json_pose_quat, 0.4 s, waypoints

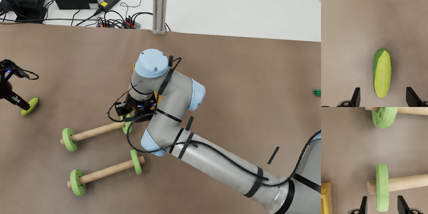R 496 65 114, -10 28 -95, -34 89 30, 45. L 536 505 67, 0 0 -100, -47 -88 0, 67. Camera 227 -29 834, 39 -2 -92, 4 -100 4
{"right": {"position": [0.496, 0.065, 0.114], "rotation": [0.027, 0.176, -0.973, -0.149], "gripper": 0.045}, "left": {"position": [0.536, 0.505, 0.067], "rotation": [0.002, -0.970, 0.242, 0.000], "gripper": 0.067}}

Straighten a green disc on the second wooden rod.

{"right": {"position": [0.491, 0.076, 0.080], "rotation": [0.028, 0.176, -0.973, -0.148]}, "left": {"position": [0.536, 0.505, 0.066], "gripper": 0.068}}
